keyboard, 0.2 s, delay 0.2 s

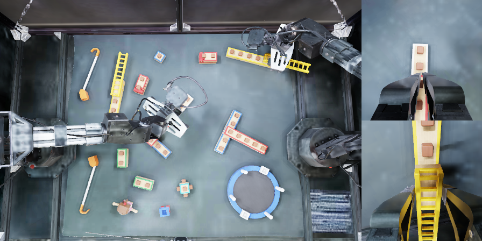R 315 813 307, 2 100 0, 27 -1 96, 31. L -18 782 127, 38 83 41, 78 -4 -63, 0. Camera 853, -1 99 11, 100 1 0

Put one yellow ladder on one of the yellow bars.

R> s4 k1 x31
